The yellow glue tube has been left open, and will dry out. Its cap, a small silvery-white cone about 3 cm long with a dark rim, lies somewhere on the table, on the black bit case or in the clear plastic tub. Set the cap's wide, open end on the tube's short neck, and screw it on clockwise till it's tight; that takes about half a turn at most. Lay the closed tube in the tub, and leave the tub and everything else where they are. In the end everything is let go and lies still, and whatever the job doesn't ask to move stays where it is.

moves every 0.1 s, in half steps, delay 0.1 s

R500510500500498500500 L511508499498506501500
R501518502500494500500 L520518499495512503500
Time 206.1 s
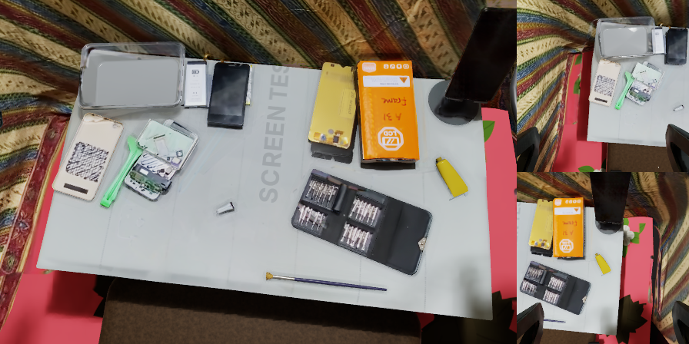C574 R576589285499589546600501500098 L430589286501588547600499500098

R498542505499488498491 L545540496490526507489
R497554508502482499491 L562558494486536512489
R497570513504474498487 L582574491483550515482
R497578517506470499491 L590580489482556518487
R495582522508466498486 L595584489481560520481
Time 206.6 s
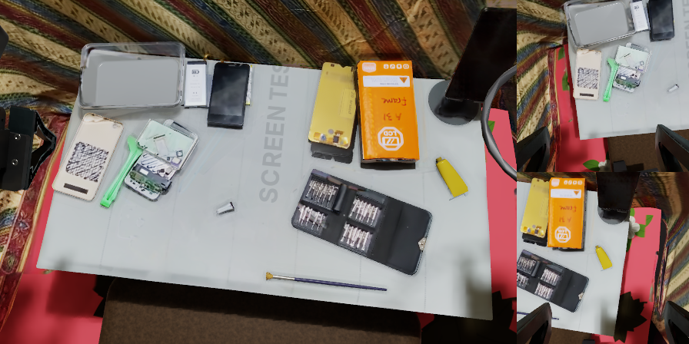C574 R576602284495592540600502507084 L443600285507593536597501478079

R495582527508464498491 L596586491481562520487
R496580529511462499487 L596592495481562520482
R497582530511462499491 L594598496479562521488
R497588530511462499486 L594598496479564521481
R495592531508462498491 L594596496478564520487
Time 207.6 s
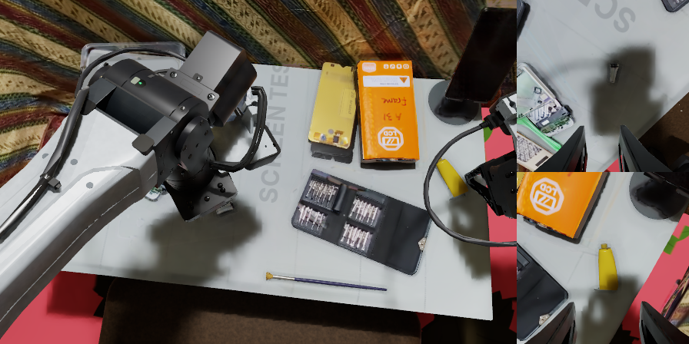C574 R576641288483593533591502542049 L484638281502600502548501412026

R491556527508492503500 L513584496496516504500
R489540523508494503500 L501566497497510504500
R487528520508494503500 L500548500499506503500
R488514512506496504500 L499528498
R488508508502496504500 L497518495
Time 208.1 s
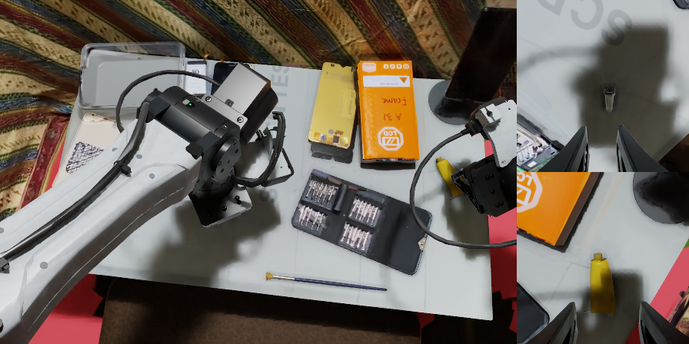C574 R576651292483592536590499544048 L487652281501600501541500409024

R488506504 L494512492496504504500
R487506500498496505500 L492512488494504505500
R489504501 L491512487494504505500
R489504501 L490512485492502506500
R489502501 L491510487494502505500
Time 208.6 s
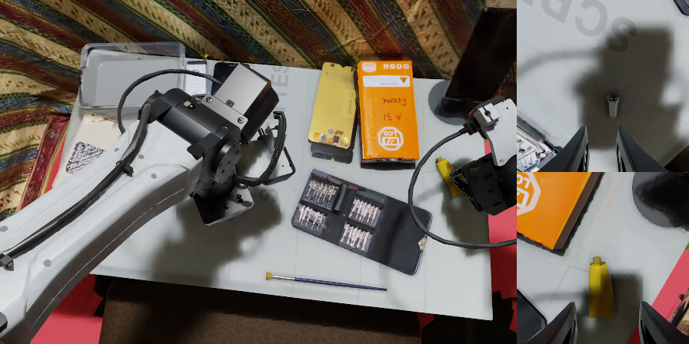C574 R576651292482592536589500545048 L487652282501600501540501408024

R492500502 L492506488496502504500
R496500500 L493502490
L496500493
L498498496
hold
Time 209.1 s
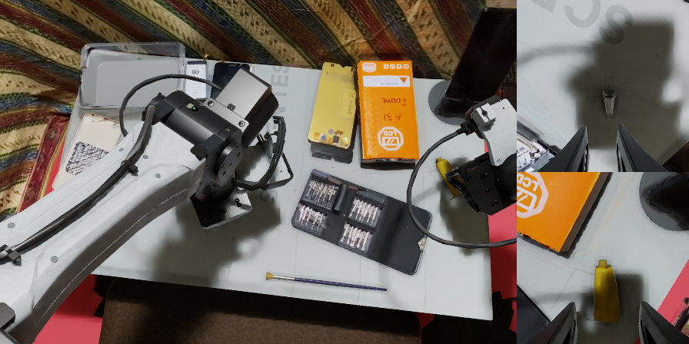C574 R575652292480591536589502546048 L486654280499600499539500408024

hold
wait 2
R502506499 L500504500
R501512497 L501510497
R501528497500496500500 L502524495
R499540494 L507536496502498499500
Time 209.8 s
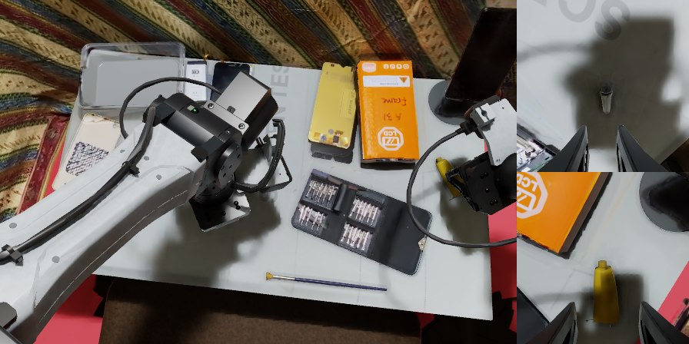C574 R575653292480591536589501546048 L486655279498600498539499408024

R497546495500494500500 L509540500
R499542498 L512542505503496496500
R500534504 L509538509504494496500
R501528506 L510534511504494496500
R501520506 L509524513504494496500
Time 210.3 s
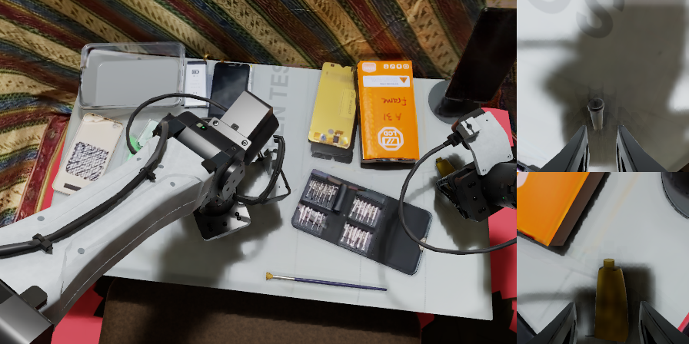C574 R574661291479592534587502549048 L486662277497600497538498408024

R500516504 L509518513505496497500
R499510503 L508512512505496497500
R497508499 L506508508504496498500
R497508495 L505506506
R496508493 L505506506
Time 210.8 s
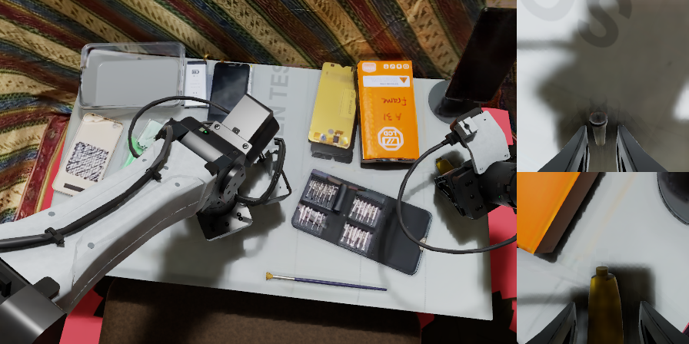C574 R574662293479591536587500549048 L486664278498600498538499408024

R496508493 L503506505
R496508493 L503506505
R496508493 L503506505
R497508490 L503504505
R497508490496500500465 L502504504502498499482
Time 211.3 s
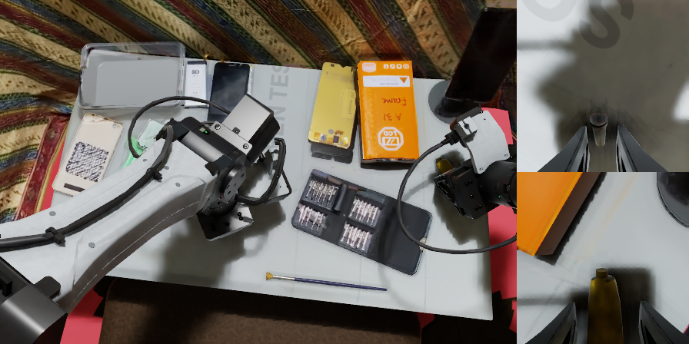C574 R574662293479590537587500549048 L486664278498600498540499408024

R499508489496500500465 L502504504500498500482
R499508489495502498482 L500502500499500498493
R502508490495502498493
R502508490495502498494
R502508490495502498494
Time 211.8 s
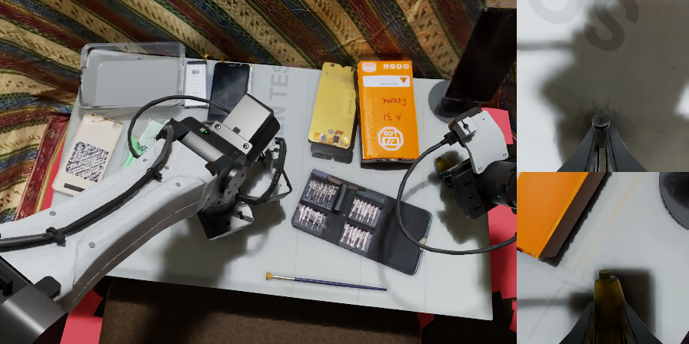C574 R574662293478590537587501549020 L487664279498600499540500408009

R502508490495502498504
R502508490
R502506490
R502506490
R502506490
R502506490
R502506490
R502506490
R502506490
R502506490
R502506490
R502506490
R502506490
R503494487 L501490497
R504480485 L501478497
R495454480496496502500 L499450498502502504500
R486428476498492505500 L499424498505504506500
R456408479504482513500 L493400499512510516500
R431396492514472520500 L486384498520518523500
R389408492518458531500 L474390493529528537500
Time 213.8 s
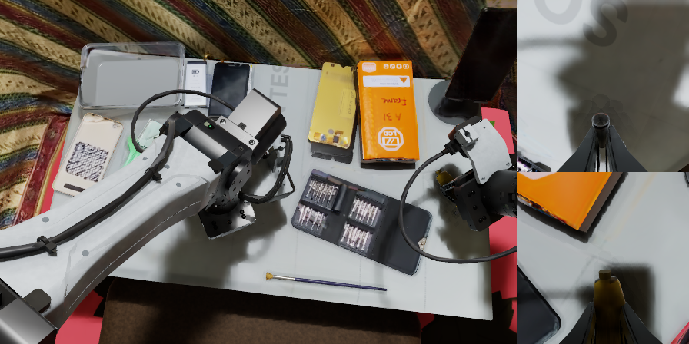C574 R570657287475592531585506552020 L487658278495600500537502407009

R361424488516450541500 L462402490534532550500
R344434486517444548500 L452414488538536559500
R337434487518444551500 L448416494542538562500
R337434487519444553500 L445410501546540562500
R336434485520446555500 L441410502547540564500
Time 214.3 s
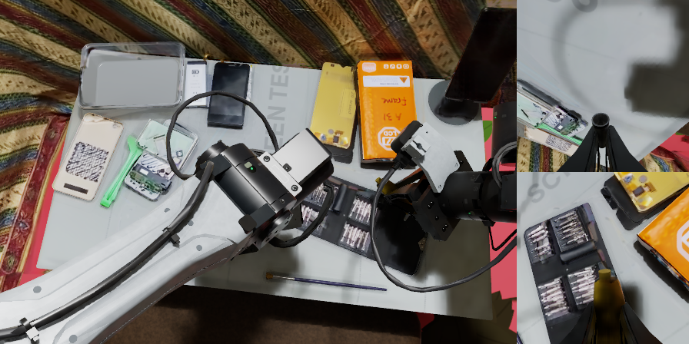C574 R541648281444581518557522579020 L484646275467591527507530405009

R337436487519446557500 L439412499548540566500
R338438488518446558500 L442410500548540566500
R339438490516446559500 L445408501550540565500
R338430493518448558500 L448404503550540565500
R336420498519448562500 L451400504552540564500
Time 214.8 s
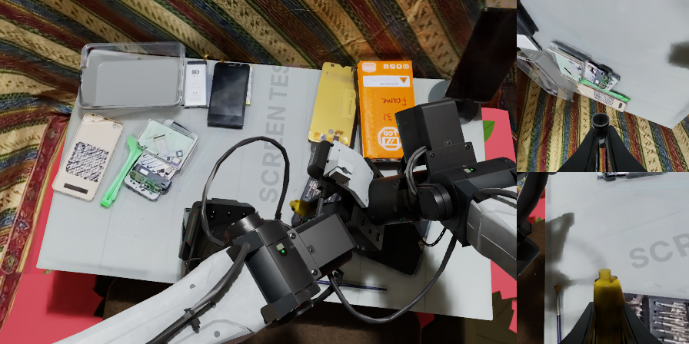C574 R515645274423564497522531593020 L477638273450567555471546416009

R335414504520450564500 L455400504552540564500
R349416505518454560500 L460402504551538558500
R363420503517456556500 L466404503547536550500
R396424507515466548500 L476414505539530539500
R422430509511474541500 L485422505532524529500
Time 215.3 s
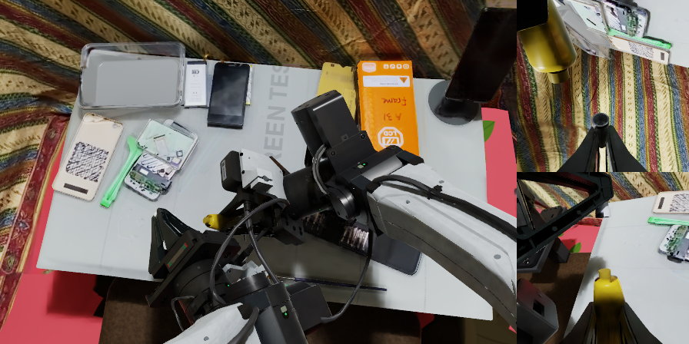C574 R487641270414543473484528595020 L469630271447533579436546438009

R454438511509486531500 L492436506524518517500
R473444513508492525500 L496448506516512510500
R484450512507494519500 L498456505512508505500
R486454512506494517500 L499458503509508505500
R487456511505494515500 L499460503509506505500
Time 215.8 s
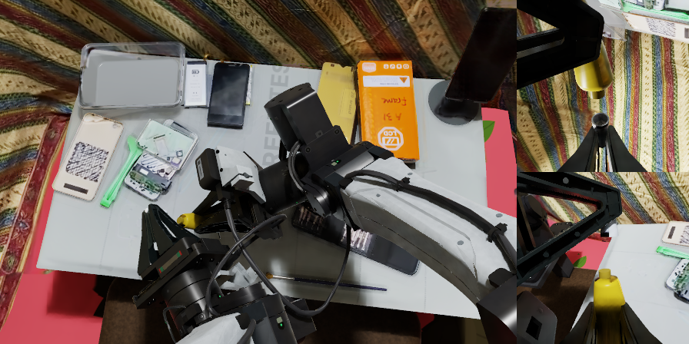C574 R481638270412535468475524594020 L468625272451522584429545447009

R488458512507496514500 L499462503508506503500
R489464510506496513500 L498468501506504504500
R495478507504498509500 L501476502504504503500
R497484504 L503486501
R499490503 L503494501
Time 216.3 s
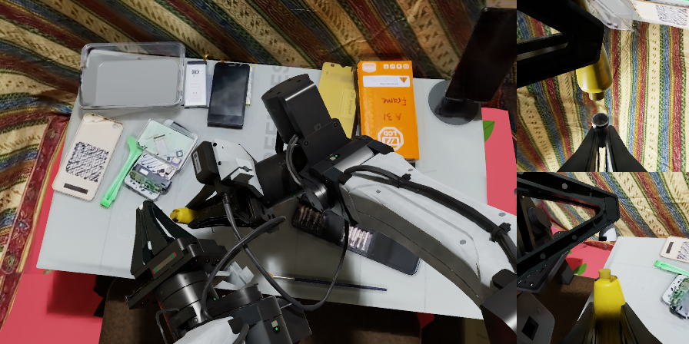C574 R479634271411530466472520594020 L468621272453518586427546450009

R502494504
R502496504
R501496502
hold
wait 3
L502504499
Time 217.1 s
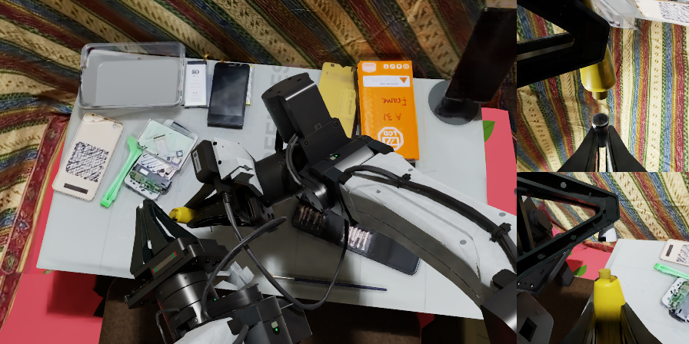C574 R479633271411530466472520594020 L468620272453517586426546450009

L504506498
L508512498
L512520496
L512524496
L512528496
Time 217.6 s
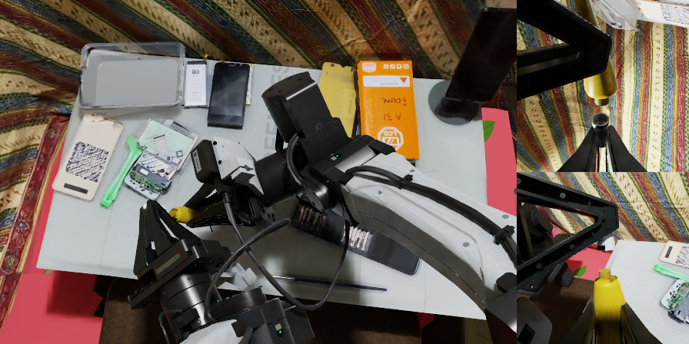C574 R479633271411530467471519594020 L469621272454517587426546451009

L509524496
L507524496
L505524497
L504524498
L504524498
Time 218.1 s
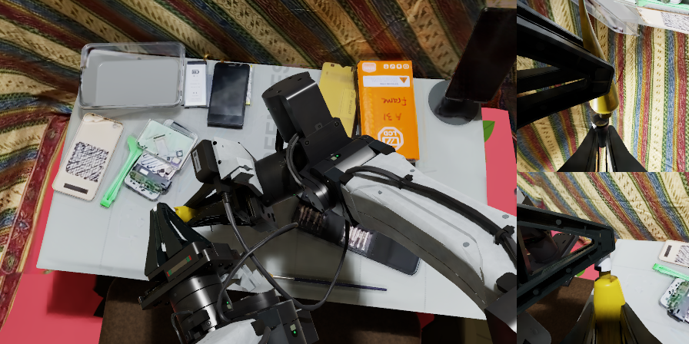C574 R479633271411531467472519594020 L471623272454516587425545452009

L503522496
L503520496498496496500
R499496498 L503520496498496496500
R499496498 L503520496498496496500
R499496498 L503520496498496496500
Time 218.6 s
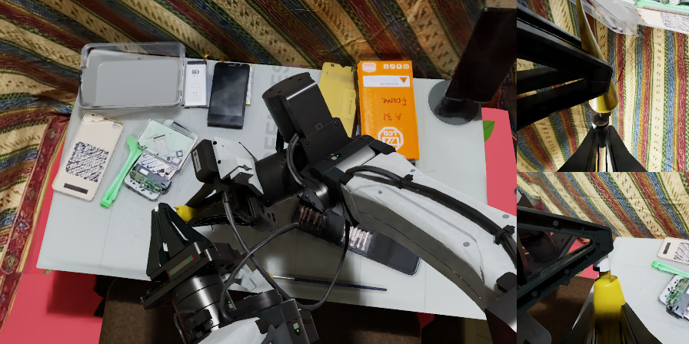C574 R479634271411532468473520594020 L471624272454516587425545452009

R499496498 L503518496499496494500
R497494499 L501514497499496494500
R496494502 L501508497
R496496502 L499504498
R496496502 L499504498
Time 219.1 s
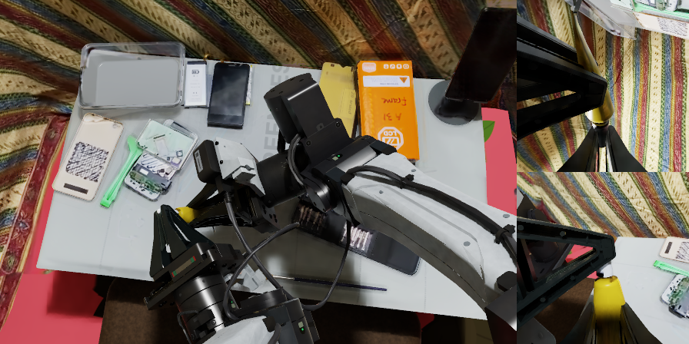C574 R480634271411531467473521594020 L472625272453517587426546451009

R496496502 L499504498
R496496502 L500504500
R496496502
R496496502
R496496502 L500502500500500500518
R496496502 L500502500500500500518
L500502500500500500512
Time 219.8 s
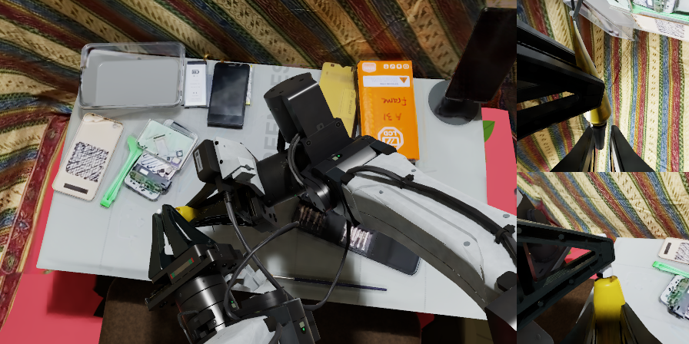C574 R479632272410529468472517594020 L472627271452519586428547449025

R503508496495500494500 L497492504
R503508496495500494500 L497492504
R503508496496500496500 L497492504
R503508496496500496500 L496490502
R503508496 L496488502
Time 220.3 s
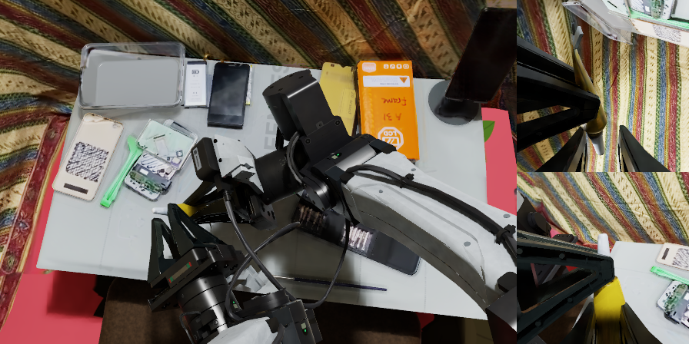C574 R479632272410530467472518594020 L472627271452519586428547449026

R503506496 L494482501
R503508496 L491478500
R503508496 L486468498500500500500
R504508498 L479458495499500498500
R504508500 L476456492498490483500
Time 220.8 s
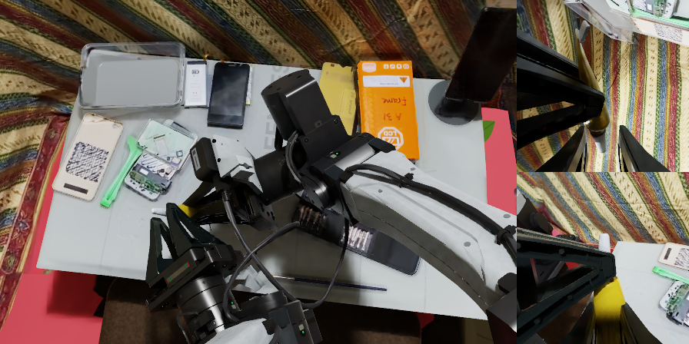C574 R479632271411530467471519594020 L472625271453519586429549450026

R503508501 L472458489497480470500
R503506501 L473468486493466454500
R503506501 L471474483491458442500
R503506501 L472480478491452433500
R503506501 L472484474490450429500
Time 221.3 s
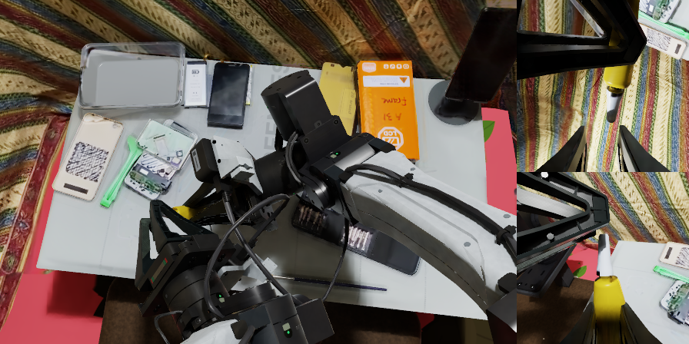C574 R479632271411530466471519594020 L469619270447537577457566439026

R503506501 L475488472489448427500
R503506501 L478490469489448427500
R503506501 L482492469489446427500
R503506501 L486492467489444427500
R502506499 L490494471487442428500
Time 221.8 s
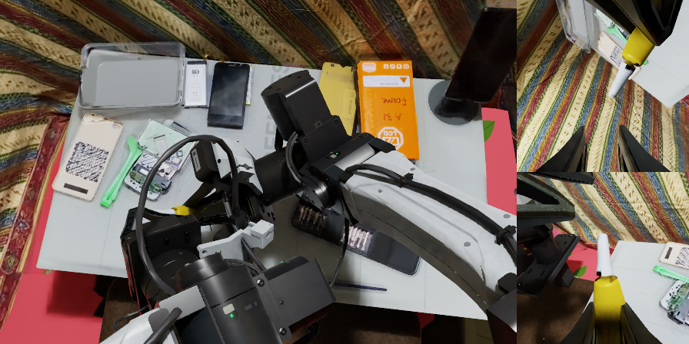C574 R479632271411530466471519594020 L467616267449562559506571430026

R500506500 L493496472488440430500
R500506500 L497498477486438431500
R500504500 L502500481487434433500
R500504500 L506504490483432435500
L511508495482432435500
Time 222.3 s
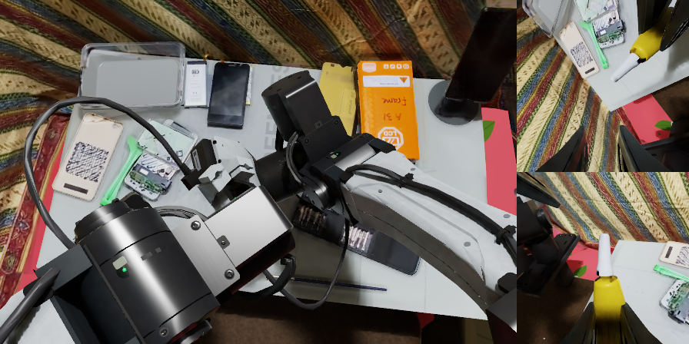C574 R479633271411530466471520594020 L465616264462587532563550441026

L516512501480430436500
L523516506479430439500
L528516511477430440500
L531518514477432440500
L531516514477432440500
